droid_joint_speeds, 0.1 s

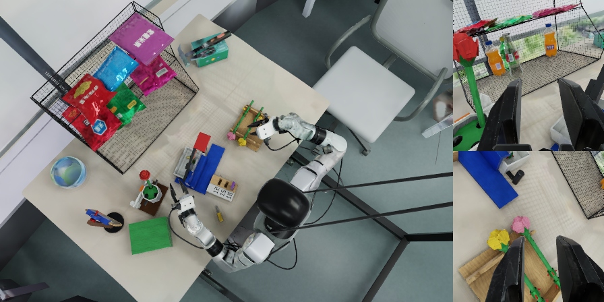R joints 15 -74 -35 -31 31 27 48, 269 -218 172, 67 44 -60, 74 -46 49, 25. L joints -20 30 5 -17 -20 17 -21, 369 130 179, 88 -47 5, -45 -87 -20, 29. Camera 93 189 1331, 17 -23 -96, -80 -60 0

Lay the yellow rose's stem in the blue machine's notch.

[0.11, 0.04, 0.33, 0.42, -0.61, -0.70, 0.01, 0.68, 0.08, -0.01, -0.04, 0.16, -0.03, -0.52, -0.41, 0.64]
